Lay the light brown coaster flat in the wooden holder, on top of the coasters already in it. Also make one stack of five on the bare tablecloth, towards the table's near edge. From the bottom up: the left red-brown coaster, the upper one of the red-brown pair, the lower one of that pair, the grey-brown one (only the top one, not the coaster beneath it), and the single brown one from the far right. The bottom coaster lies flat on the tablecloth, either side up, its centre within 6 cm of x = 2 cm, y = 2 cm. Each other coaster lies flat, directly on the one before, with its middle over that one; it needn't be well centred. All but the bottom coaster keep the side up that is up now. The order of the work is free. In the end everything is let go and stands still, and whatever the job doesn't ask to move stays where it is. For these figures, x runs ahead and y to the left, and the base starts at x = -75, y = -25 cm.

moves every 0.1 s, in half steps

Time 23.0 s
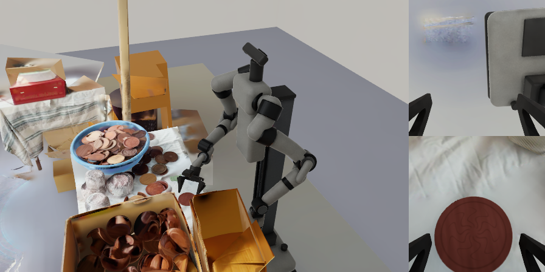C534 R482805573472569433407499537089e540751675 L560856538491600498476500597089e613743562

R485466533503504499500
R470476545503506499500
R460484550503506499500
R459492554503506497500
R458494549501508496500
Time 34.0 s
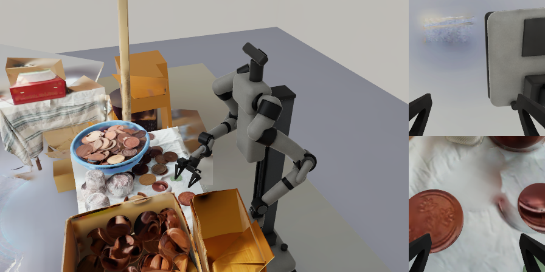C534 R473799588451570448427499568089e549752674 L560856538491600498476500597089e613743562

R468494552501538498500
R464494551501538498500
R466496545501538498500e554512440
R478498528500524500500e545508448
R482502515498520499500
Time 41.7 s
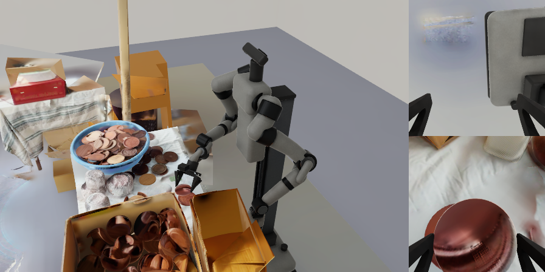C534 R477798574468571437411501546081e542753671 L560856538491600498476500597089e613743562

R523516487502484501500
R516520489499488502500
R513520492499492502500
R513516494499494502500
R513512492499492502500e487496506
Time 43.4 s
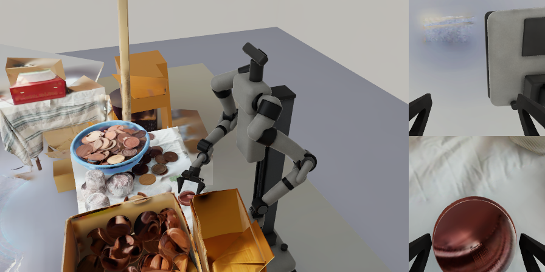C534 R481806572473571435407500538089e539752673 L560856538491600498476500597089e613743562

hold
hold
R503488505
R504474508
R499462523
R496464539
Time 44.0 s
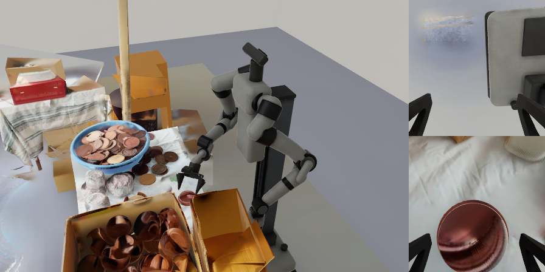C534 R481800574473570434407499538089e539751676 L560856538491600498476500597089e613743562

R485478556502502501500
R477492568503506499500
R481500570501506496500
R482500566501506498500
R480500565501506498500e499476548
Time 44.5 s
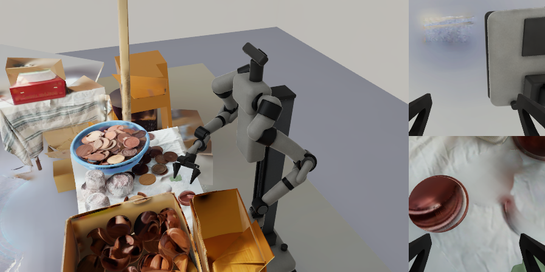C534 R475798590469571437410500544089e541747686 L560856538491600498476500597089e613743562

R482498561498504499500e494472549
R473496567501506503500
R473496567502506501500
R480498559498506499500
R480498561500504500500
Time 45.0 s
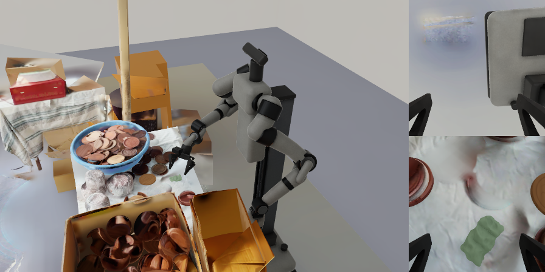C534 R467797607464571439413499550089e542741696 L560856538491600498476500597089e613743562

R484500560501504498500e500472538
R480496559498504499500e496470537
R475498563500506500500
R478500564502506501500
R484500560499504497500
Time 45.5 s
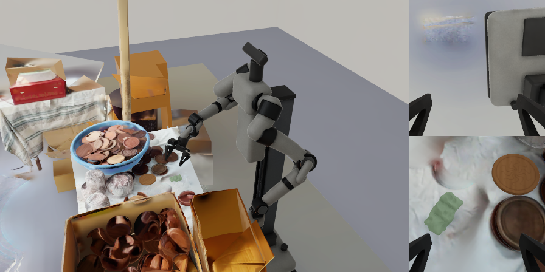C534 R460795624460570441417498555089e543736703 L560856538491600498476500597089e613743562

R482502561499506497500
R480504561501506498500e499476523
R482504555501504498500e494474523
R487502538
R484506524
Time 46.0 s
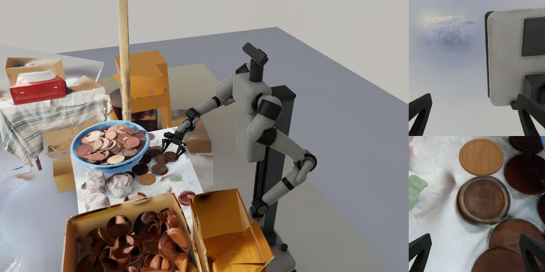C534 R454795637457570444420498559089e544732707 L560856538491600498476500597089e613743562

R482512517498500499500
R478514522
R480504508
R487506496e478494501
R491508489e477496501
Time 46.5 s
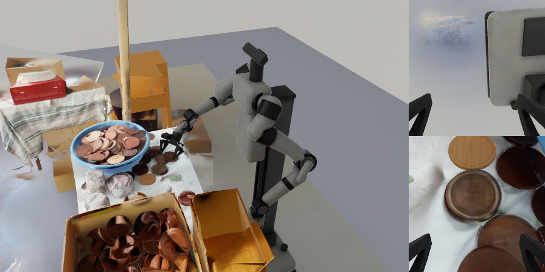C534 R450799640457571443420500560089e541731707 L560856538491600498476500597089e613743562

R489506488
R486502491
R487504489
R487504489
R490502492
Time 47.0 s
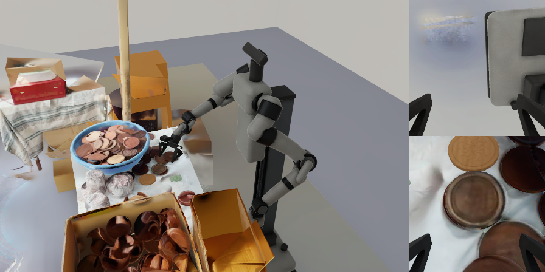C534 R449801638458571443420500559089e538732706 L560856538491600498476500597089e613743562

R492498497
R496498499
hold
hold
hold
hold
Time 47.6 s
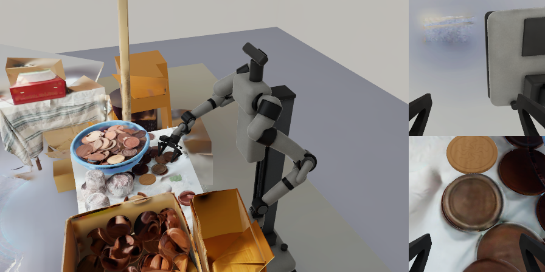C534 R448801637458571443420499559089e538732705 L560856538491600498476500597089e613743562

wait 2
R497502495
R494506492
R492508491
R491506491
R491506490
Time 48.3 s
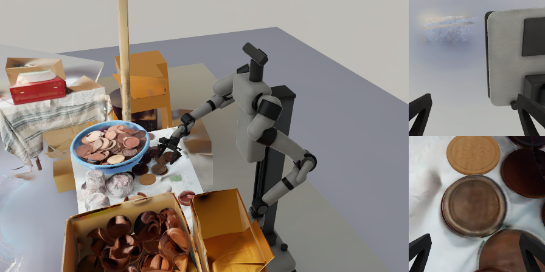C534 R447803635458571443419499559089e536734704 L560856538491600498476500597089e613743562

R491506490
R491506490
R491506489
R492504491
R492504493
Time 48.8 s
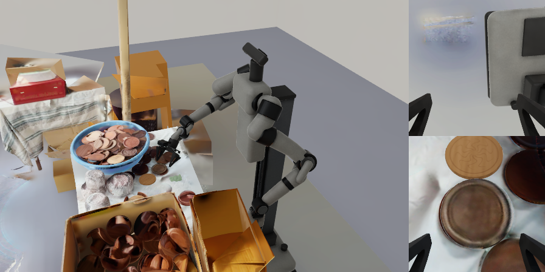C534 R446805633458571443420499559089e535735701 L560856538491600498476500597089e613743562

R490506492
R491508491
R491506491
R491504489
R491506491
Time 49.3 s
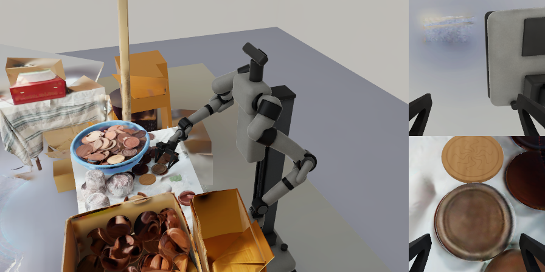C534 R444807631457571444420499560089e533737699 L560856538491600498476500597089e613743562

R491506489
R496504494
R494500492
R492500491
R493500489
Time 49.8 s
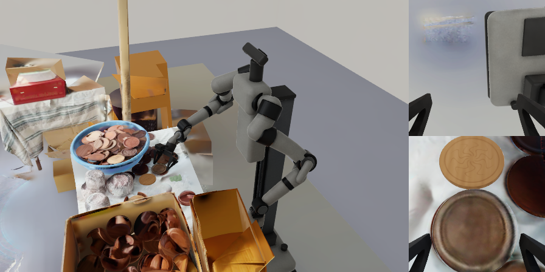C534 R442808629457570443420499560089e531738697 L560856538491600498476500597089e613743562

R492500491
R496502494
hold
hold
hold
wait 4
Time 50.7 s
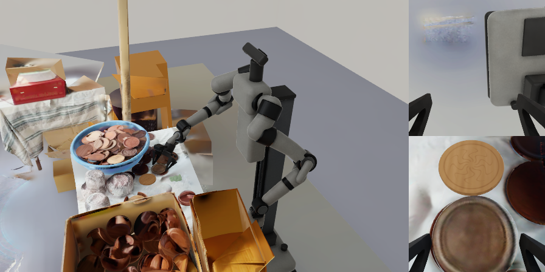C534 R441808627457570443420499560089e531739696 L560856538491600498476500597089e613743562

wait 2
R502502501
R500504500
R500502500498502499495
R501500498498500499495
R500500500500500500492
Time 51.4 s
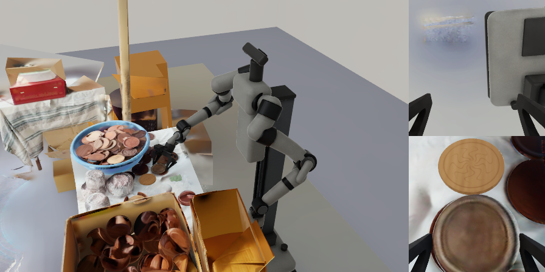C534 R441808627457570443420499560086e531739696 L560856538491600498476500597089e613743562

R500500500500500500492
R500500500500500500495
R502500501500500500495
R502500501500500500506
hold
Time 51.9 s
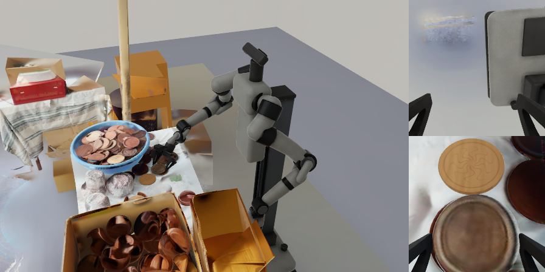C534 R441808627457570443420499560086e531739696 L560856538491600498476500597089e613743562

R501482504
R504466508
R515452501
R524450491502498501500
R538466468500496500500
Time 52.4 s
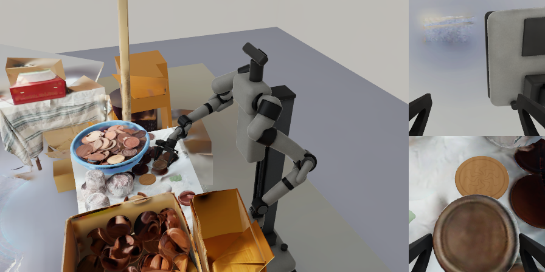C534 R445799625458569442419500558086e532737699 L560856538491600498476500597089e613743562

R539482460502494501500
R540494450503494499500
R539496446500492500500
R531492445499494502500
R527486446501494504500
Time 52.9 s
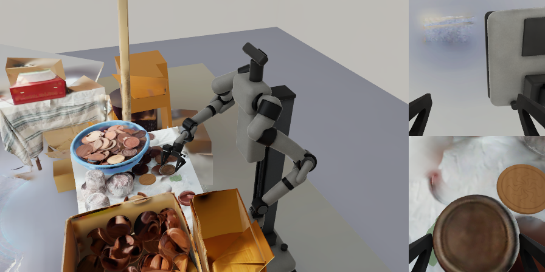C534 R456798612463571440415501553086e533738698 L560856538491600498476500597089e613743562

R530486442499494502500e485504487
R529488444499494502500e484504486
R527488446501494503500
R527490446501494503500
R529488440499494504500
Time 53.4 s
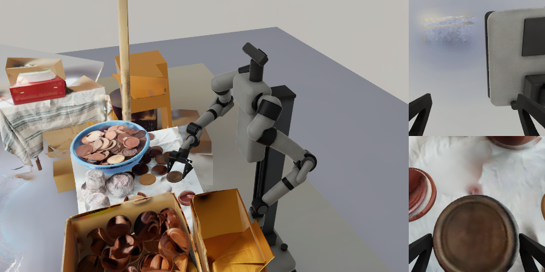C534 R466797597468571437412501547086e531740693 L560856538491600498476500597089e613743562

R525488443499494504500
R527490444499494502500e483508475
R527492446501494503500e482508473
R527494446501494503500
R527492446499496502500
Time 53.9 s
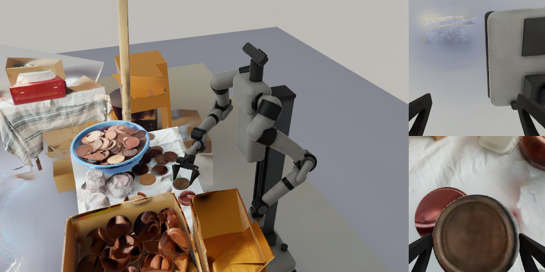C534 R475796583472570435409501540086e528743686 L560856538491600498476500597089e613743562

R528498448499496502500
R522500453501496503500
R513502466501496503500
R505508479
R500518487
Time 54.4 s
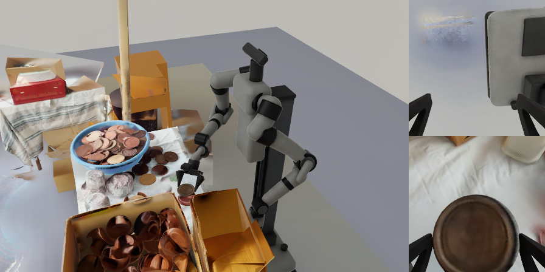C534 R481798574474571434407500537086e528746680 L560856538491600498476500597089e613743562

R504520487
R503510486
R502508488
R501508490
R500510494
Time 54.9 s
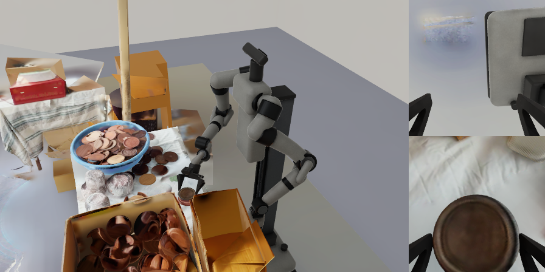C534 R481802572474571434407500537086e528747678 L560856538491600498476500597089e613743562

R499510496
R499510497
R499504497
R497498497
R497496497
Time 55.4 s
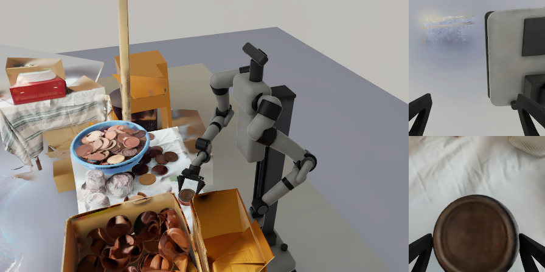C534 R482804572474571434407500537086e529747677 L560856538491600498476500597089e613743562

R497498497
hold
hold
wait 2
R500500500500500500514
R500500500500500500505
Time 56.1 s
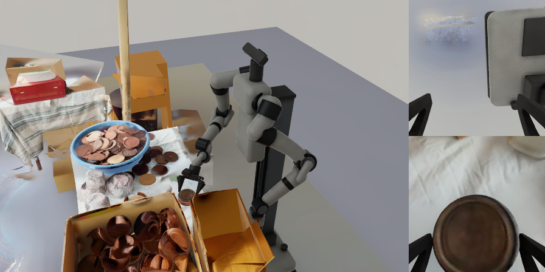C534 R482804572473570434407500537088e529748677 L560856538491600498476500597089e613743562

hold
hold
hold
hold
R501486504
R504474508
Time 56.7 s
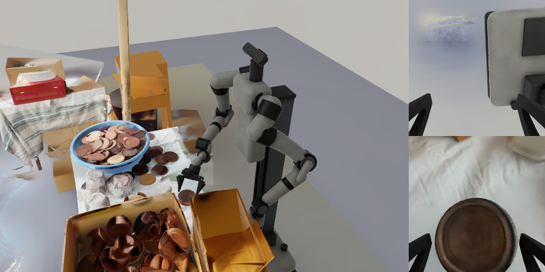C534 R481801571473569433407499537089e529747678 L560856538491600498476500597089e613743562

R498464525
R496470545
R487484565
R483494575505502497500
R485506575503506497500
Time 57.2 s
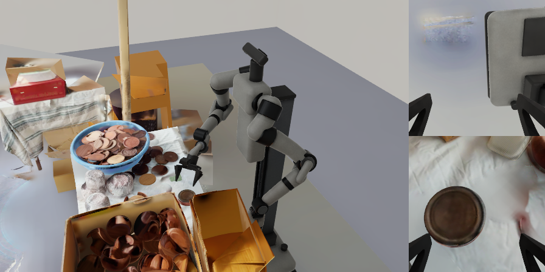C534 R477795583471570435408498539089e529742687 L560856538491600498476500597089e613743562

R489506570501510496500
R487506570501514496500
R485504569501514498500
R483502568501514498500e504466546
R485504569501514498500e500464544
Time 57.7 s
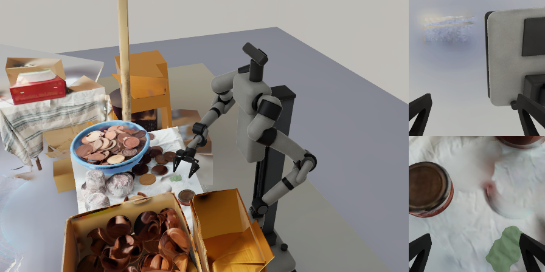C534 R472796600464570438414500551089e533737698 L560856538491600498476500597089e613743562

R480502571502514501500
R483504570503514499500
R488504568501512498500
R486502567501512498500
R485504569503514499500
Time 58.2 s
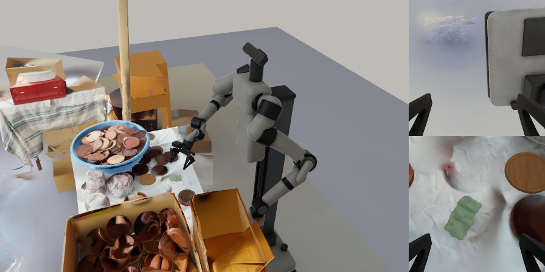C534 R466796618455570444422499562089e535729707 L560856538491600498476500597089e613743562

R487504565501514498500
R487504565501512498500
R485504564503512499500
R486506567503514497500e515478520
R486506567501514496500e522484516
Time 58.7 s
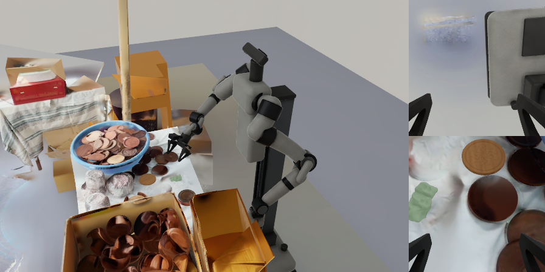C534 R459794635447569451431498572089e537723712 L560856538491600498476500597089e613743562

R489508566499514496500
R494512563499512496500
R492510563499512496500
R490508562499512496500e546516494
R486506561499512497500e551524487
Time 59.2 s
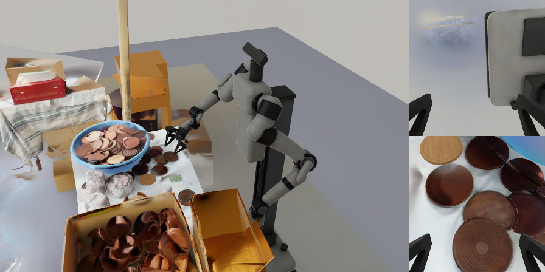C534 R454794652441569457440499580089e545722714 L560856538491600498476500597089e613743562

R487508565499516496500
R486508567499516496500
R481504563499514497500
R483504564499514497500e529524482
R483504562499514497500e528528478
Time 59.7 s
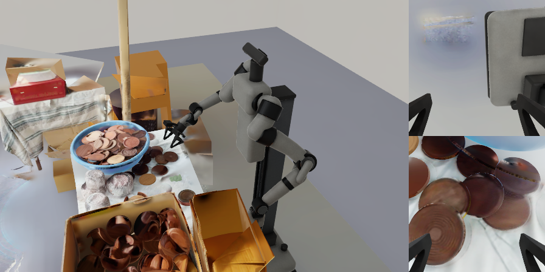C534 R449796669437570466452500588089e552726711 L560856538491600498476500597089e613743562

R480502565499516497500
R472496564500514500500
R470494564500514500500
R475498561498514499500e505526479
R476498564498514499500e504530474
